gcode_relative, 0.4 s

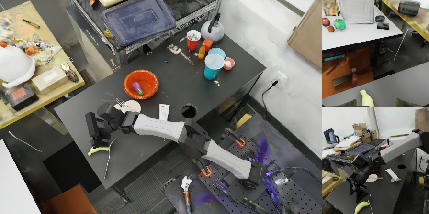R 551 391 85, 35 80 -48, 93 -37 6, 71. Camera 100 398 1071, 35 -30 -89, -64 -77 1

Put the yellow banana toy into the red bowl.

G91 G1 X0.2 Y0.2 Z1.5 A0.0 B0.0 C0.0 S70.8
